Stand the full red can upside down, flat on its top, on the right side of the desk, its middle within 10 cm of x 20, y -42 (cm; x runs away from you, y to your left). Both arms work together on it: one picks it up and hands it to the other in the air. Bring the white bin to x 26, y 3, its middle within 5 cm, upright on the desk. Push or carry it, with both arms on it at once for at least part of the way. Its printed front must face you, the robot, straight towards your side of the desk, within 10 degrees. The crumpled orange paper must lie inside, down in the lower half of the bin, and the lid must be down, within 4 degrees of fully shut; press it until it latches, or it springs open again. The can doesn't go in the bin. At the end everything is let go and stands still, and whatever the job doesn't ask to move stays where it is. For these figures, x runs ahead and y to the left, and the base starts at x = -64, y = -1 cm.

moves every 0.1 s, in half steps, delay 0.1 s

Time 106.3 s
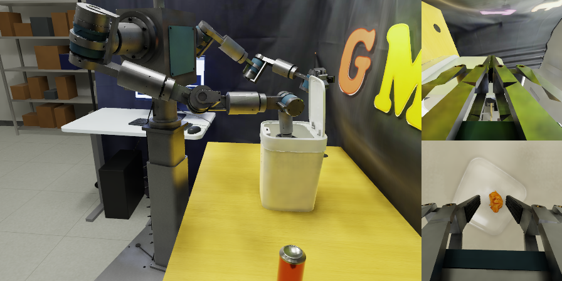C519 R575634500517598509543501410055e487542467 L601537511478501402488401501000e561526648 E500548

R503396501499498503500
R503394501
R504394499506498489500
R508394499511498479500
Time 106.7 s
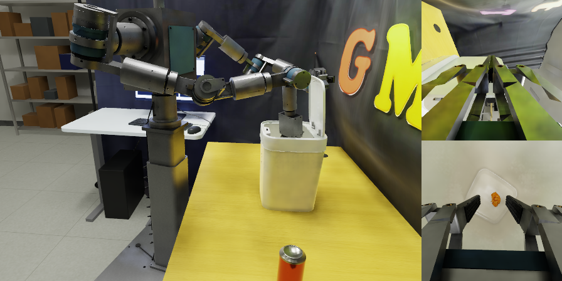C519 R576612501517598509545501411055e490537465 L601537511478501402488401501000e561526648 E500549

R497406497512502474500
R489406500513506472500
R475416503513510472500
R468424506513512473500
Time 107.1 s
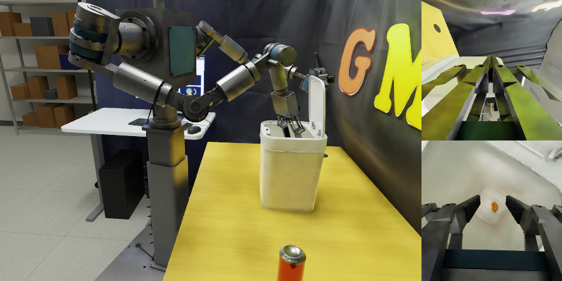C519 R575590502536592517542500409055e484547457 L601537511478501402488401501000e560526648 E500549

R450430508511512479500
R439436508506512483500
R426442513503510490500
R417448517501510497500
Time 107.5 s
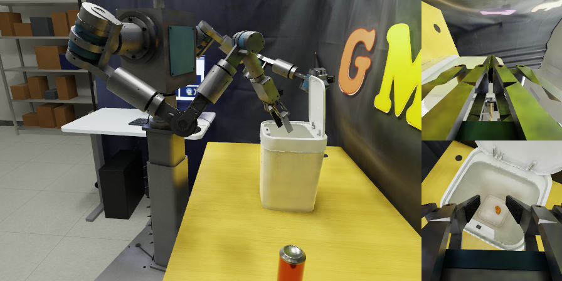C519 R564574503551584519534501406055e477556457 L601537511478501402488401501000e560526648 E500549

R413444520499512498500
R413444520499512498500
R417450517501510497500e520478518
R419448518501510497500e524472519
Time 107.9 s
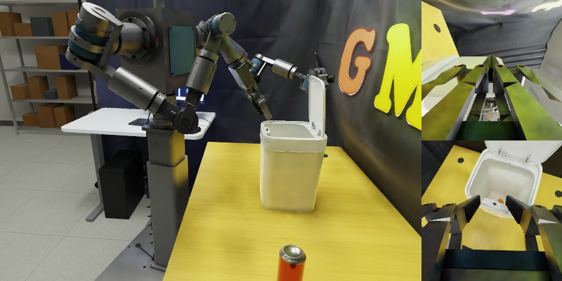C519 R546563507554583515525501403055e477555462 L601537511478501402488401501000e560526648 E500549

R442462511499506498500
R465476509499504498500
R482490505
R497496503
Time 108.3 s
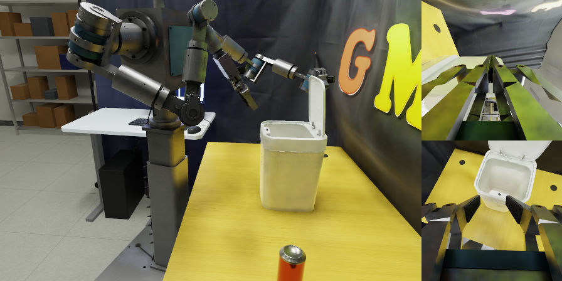C519 R535556509555582512520501402055e480551466 L601537511478501402488401501000e560526648 E500549

Re505496492
hold
hold
hold
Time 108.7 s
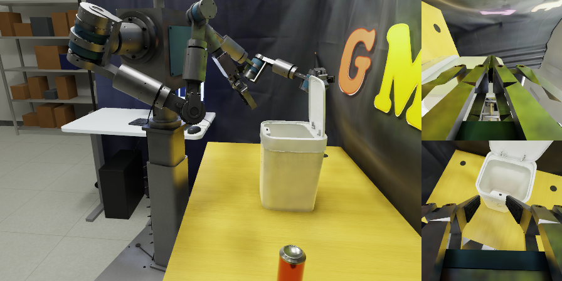C519 R534555510556582512520501402055e481550465 L601537511478501402488401501000e560526648 E500549

hold
R504514500501504502500e497506493
R518552502505516509500e489518483
R528594500509530514500e479532472
R526620496511536517500e472538466
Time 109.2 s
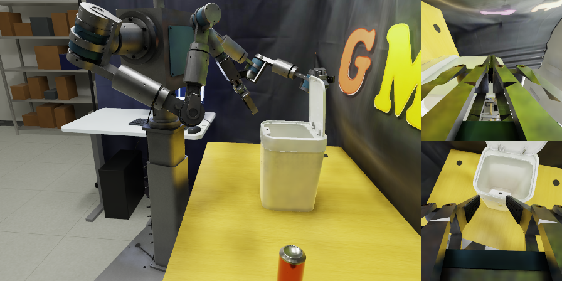C519 R537562510554584510511504401055e480552463 L601537511478501402488401501000e560526648 E500549

R519618493508532516500e473534469
R511582494504522509500e481522479
R503534497501508504500e492508490
R499508498
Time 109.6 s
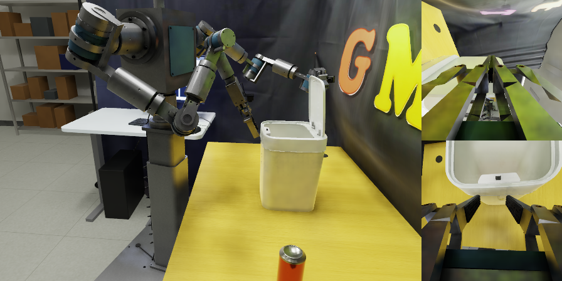C519 R540583509546589504490509401055e475558458 L601537511478501402488401501000e560526648 E500549

hold
hold
hold
L495504498500502496500e500500500
L481514494501504487500e500502500
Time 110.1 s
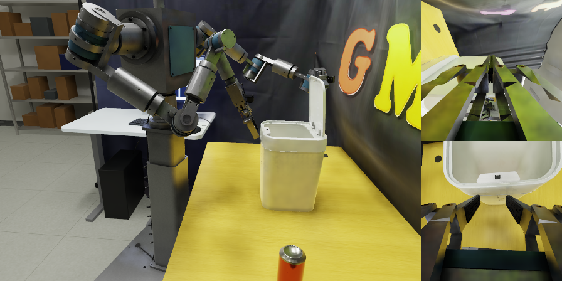C519 R540583509546589504490510401055e475558458 L601538511478502402488401501000e560526648 E500549

L462526489502508471500e498504501
L445536485501514459500e499504498
L432546483502518450500e499506496
L423554484501522442500e499506498
